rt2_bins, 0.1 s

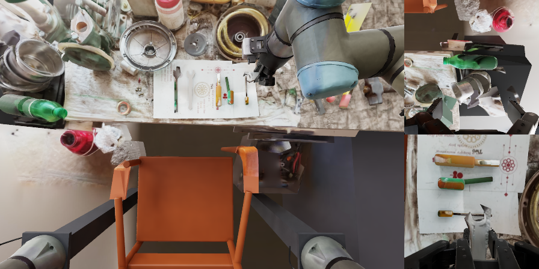R 614 -245 84, 0 0 -100, 100 5 0, 28. L 371 538 410, 46 1 -89, 1 100 2, 87. Camera 374 -61 625, 8 0 -100, 0 -100 0

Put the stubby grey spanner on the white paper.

0 126 145 128 128 129 89 255 128 128 128 128 128 128 0
